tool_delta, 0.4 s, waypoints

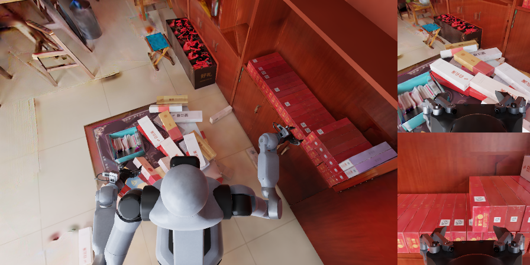R 658 1164 639, 85 37 36, 39 0 -92, 89. L -357 1230 458, 22 58 78, 97 -2 -26, 90. Camera 1360, 2 88 48, 100 -2 0

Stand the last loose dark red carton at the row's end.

done
